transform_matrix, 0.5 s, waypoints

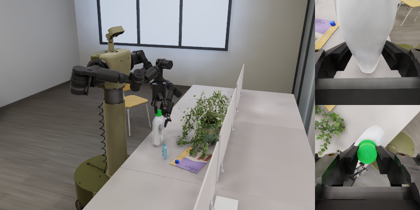R 335 24 254, -1 0 -100, -77 -64 1, 31. L 334 67 128, 0 -81 -59, -100 0 0, 53. Camera 941 -1679 958, -32 88 -34, 94 34 0
right matrix: 0.635 -0.772 -0.009 0.335 -0.772 -0.635 -0.004 0.024 -0.003 0.009 -1.000 0.254; gripper: 0.031
left matrix: -0.005 -1.000 -0.002 0.334 -0.589 0.005 -0.808 0.067 0.808 -0.003 -0.589 0.128; gripper: 0.053

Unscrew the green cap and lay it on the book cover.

right matrix: 0.947 -0.321 -0.004 0.335 -0.321 -0.947 -0.006 0.024 -0.002 0.007 -1.000 0.254; gripper: 0.000
left matrix: -0.006 -1.000 -0.001 0.334 -0.588 0.005 -0.808 0.067 0.808 -0.004 -0.589 0.129; gripper: 0.014
